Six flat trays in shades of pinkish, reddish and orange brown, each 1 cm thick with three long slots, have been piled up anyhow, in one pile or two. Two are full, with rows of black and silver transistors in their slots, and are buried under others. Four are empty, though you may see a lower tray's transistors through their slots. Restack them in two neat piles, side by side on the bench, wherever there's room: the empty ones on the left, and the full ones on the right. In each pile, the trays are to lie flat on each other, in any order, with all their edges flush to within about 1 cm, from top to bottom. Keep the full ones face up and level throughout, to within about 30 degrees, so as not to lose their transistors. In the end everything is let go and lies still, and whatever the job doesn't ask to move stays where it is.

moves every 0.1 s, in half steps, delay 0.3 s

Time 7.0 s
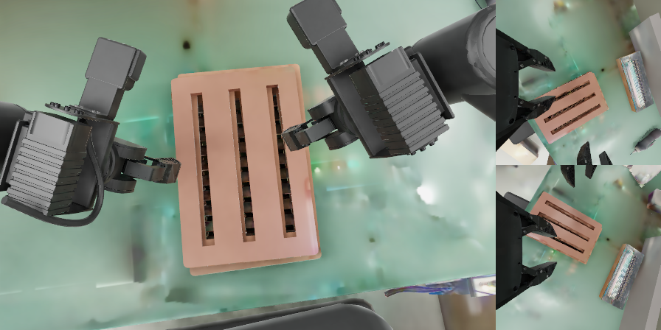C575 R514678313480596518584507554066e596629273 L460679302514596522593494465066e389627246

R488538466484494496500 L516534484484506502500e504468533
R491530475486496496500e495478520 L505524493490504503500
R494518483492498497500e503466523 L505516495492502501500
R503512496497498495500 L507514493494502501500e502478518
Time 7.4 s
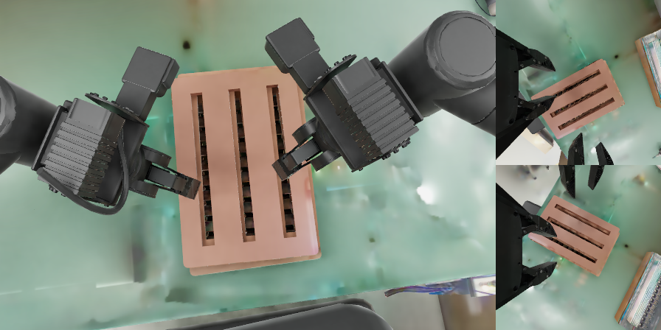C575 R513686305484599505582510556066e595627276 L464686297514599508592490462066e392626251

R497514490494498497500 L507514495494504501500e499472520
R496514487 L498512498496504501500
R495512489496498499500e500474516 L500512498496502501500
R495514489494498499500e501468520 L505512497496502501500e502480514
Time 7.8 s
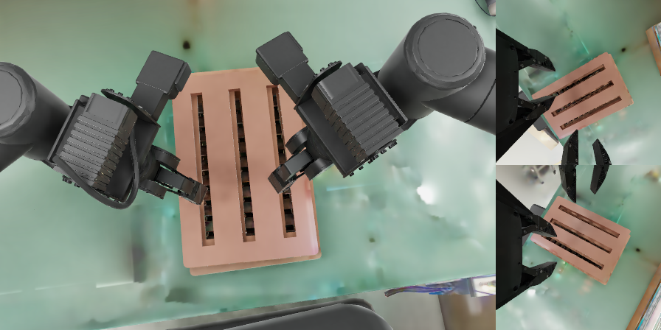C575 R512690302486599500581512557066e594623279 L466690296515599502591487460066e393623255

R504508499 L505510497496502501500e502476518
R501510496496500497500 L500508502498502502500
R499508496 L502508500
R498504498e497486510 L500504500
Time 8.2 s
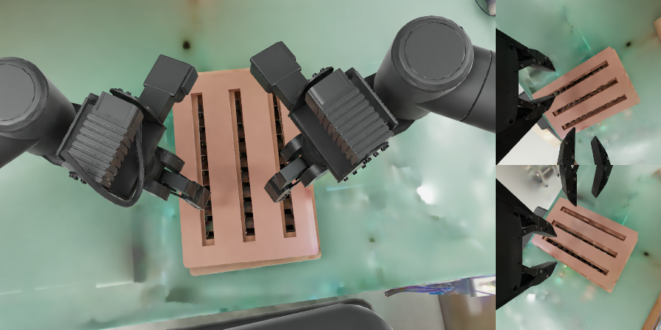C575 R511692299487599496581513557066e593621281 L467692295514599499590486459066e393620257

Re501484508 Le499490506
R503498505 Le499490506
hold
hold
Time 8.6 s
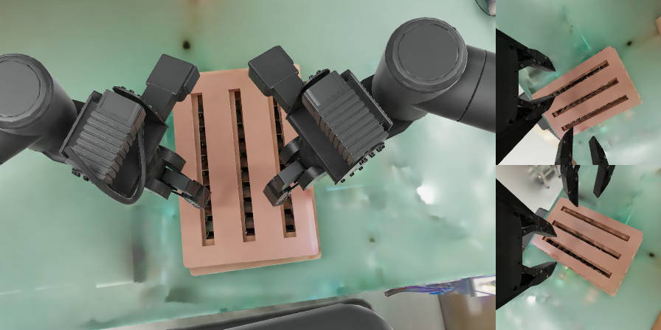C575 R511694298487599494581514557066e593620282 L468693294515599497590485459066e393619258

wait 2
R501510508500506500500 L507512505498490500500
R504520517500512500500 L515520512498480500500
R505526509500510498500 L511526506498488500500
R502524500 L504526499
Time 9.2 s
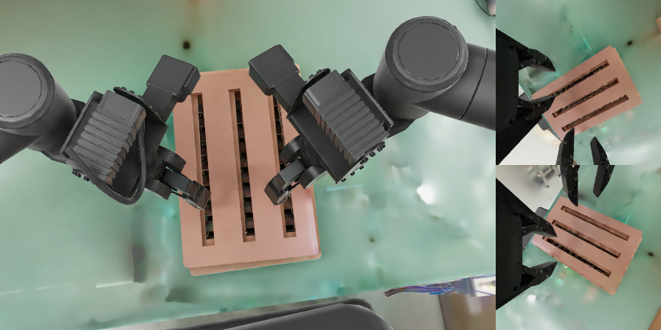C575 R511694299487599495582513556066e593620282 L467693295515599498591486462066e393619259

R499526496e498498502 L500528498e503500505
R499532496e497500504 L501532496e503500505
R502528500 L500528500
R500524500 L502524500
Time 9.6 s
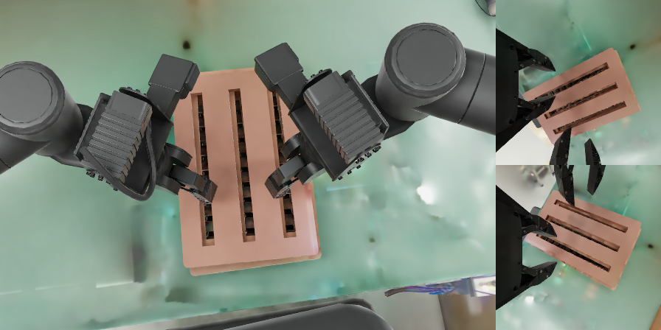C575 R511699301487599496584513552066e593621281 L469698296515599498593485467066e394620259

R499518496 L504516499
R497510494 L505510497
R491506495 L510506499
R487504494 L514504500
